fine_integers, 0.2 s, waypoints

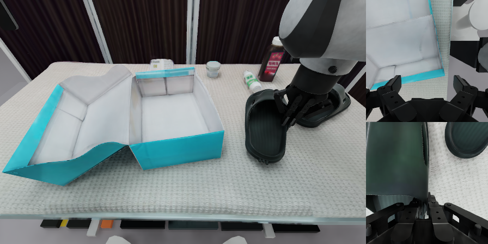R 403 -309 71, 1 0 -100, -36 -93 -1, 7. L 325 244 308, -4 -2 -100, -100 0 4, 85. Camera 81 -21 381, 71 -1 -70, -1 -100 0
40349,-30908,7051,-30845,5705,-102,706,32491,24426,30813,21910,-21972,-173,8492

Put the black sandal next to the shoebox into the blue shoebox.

40342,-30240,12055,-30910,5471,122,0,32491,24425,30813,21910,-21972,-173,8491
